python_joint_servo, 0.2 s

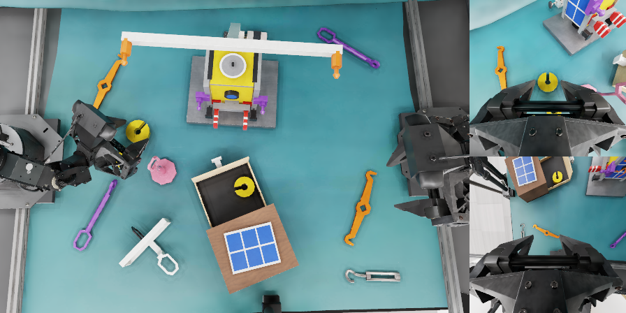R joints 26 -45 45 -4 64 29, -86 -265 214, -13 41 -90, 99 1 -14, 63. L joints -22 -2 70 86 45 -150, 56 215 32, 57 -48 -67, -64 -77 1, 62. Camera -150 0 778, 20 -1 -98, -2 -100 0
right.servo_j([0.451, -0.777, 0.784, -0.068, 1.120, 0.509])
right.gripper.move(0.063)
left.servo_j([-0.390, -0.043, 1.213, 1.504, 0.784, -2.612])
left.gripper.move(0.062)

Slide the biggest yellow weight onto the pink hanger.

left.servo_j([-0.374, 0.013, 1.216, 1.566, 0.778, -2.677])
left.gripper.move(0.063)
